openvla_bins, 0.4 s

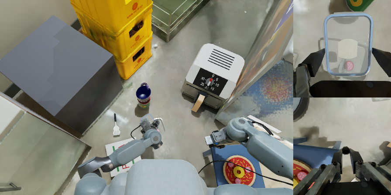R 358 258 1132, -12 40 91, -23 -90 37, 16. L 21 183 1381, -4 -12 99, 81 -58 -4, 91. Camera 1449, -1 -37 -93

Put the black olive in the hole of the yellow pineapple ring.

164 154 112 128 133 135 32 146 130 132 109 128 153 128
